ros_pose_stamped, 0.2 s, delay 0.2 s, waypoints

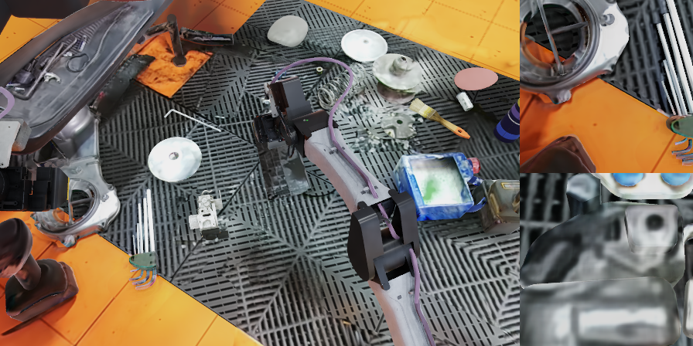R 596 -29 88, 63 24 -73, 36 -93 0, 65. L 275 361 306, 44 -1 -90, 3 -100 2, 94. Camera -2 -22 854, 51 3 -86, 6 -100 0
right_pose: {position: {x: 0.5961, y: -0.0292, z: 0.0878}, orientation: {x: -0.916, y: -0.170, z: -0.358, w: 0.065}}
right_gripper: {position: 0.0651}
left_pose: {position: {x: 0.2749, y: 0.3606, z: 0.3057}, orientation: {x: 0.974, y: 0.017, z: 0.227, w: 0.008}}
left_gripper: {position: 0.0944}

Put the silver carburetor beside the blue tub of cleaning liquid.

right_pose: {position: {x: 0.5561, y: -0.0532, z: 0.0830}, orientation: {x: -0.919, y: -0.171, z: -0.350, w: 0.060}}
right_gripper: {position: 0.0246}
left_pose: {position: {x: 0.2749, y: 0.3606, z: 0.3058}, orientation: {x: 0.974, y: 0.017, z: 0.227, w: 0.008}}
